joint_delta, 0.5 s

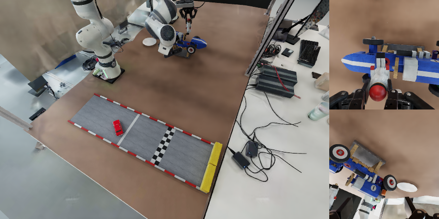R joints -8 -1 18 -134 50 107 24, 391 -266 253, -34 68 -65, -71 -64 -30, 88. L joints -28 22 -31 -94 22 113 16, 417 9 291, 15 5 -99, -98 -15 -15, 32. Camera 846 -1128 869, -28 48 -83, 87 49 -2

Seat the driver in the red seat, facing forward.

R519337534368429629570499 L558558488469443576601468
